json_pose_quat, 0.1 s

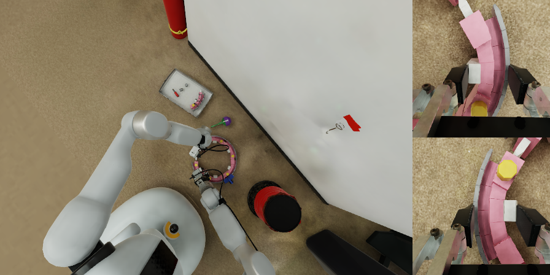R 265 100 28, 4 44 -90, 100 -9 1, 47. L 353 205 26, -17 -5 -98, -31 95 0, 47. Camera 382 164 1267, 4 5 -100, 76 -65 0
{"right": {"position": [0.265, 0.100, 0.028], "rotation": [0.150, -0.718, -0.658, -0.169], "gripper": 0.047}, "left": {"position": [0.353, 0.205, 0.026], "rotation": [0.086, 0.158, -0.984, 0.013], "gripper": 0.047}}

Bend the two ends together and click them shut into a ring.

{"right": {"rotation": [0.149, -0.718, -0.659, -0.169], "gripper": 0.022}, "left": {"position": [0.353, 0.207, 0.027], "rotation": [0.085, 0.160, -0.983, 0.013], "gripper": 0.022}}
